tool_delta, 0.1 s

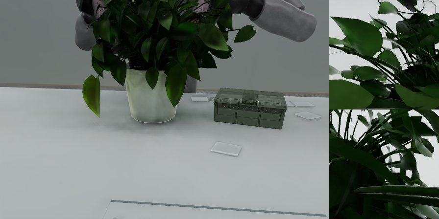R -101 105 638, 29 64 -71, -93 0 -38, 45. L 38 109 634, -27 69 -67, -93 0 37, 8. Camera 245, 0 32 95, 100 -1 0

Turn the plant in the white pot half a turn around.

R493500504500499499498 L490508494502499495492
